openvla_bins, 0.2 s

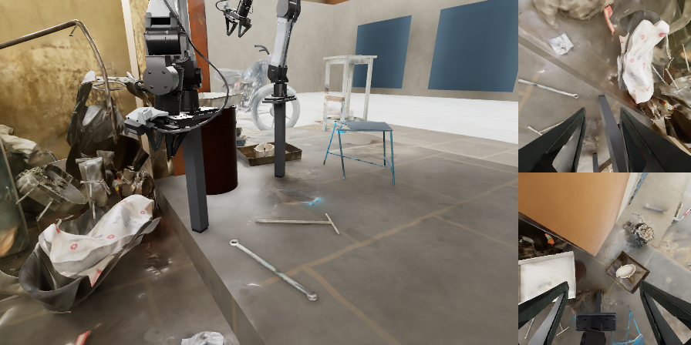R -122 -692 1434, -41 76 51, 48 -29 83, 98. L -230 -58 699, -19 92 35, -91 -30 29, 47. Camera 495, -2 -95 -32

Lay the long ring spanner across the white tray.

128 128 128 128 128 128 255 143 143 128 129 113 120 120
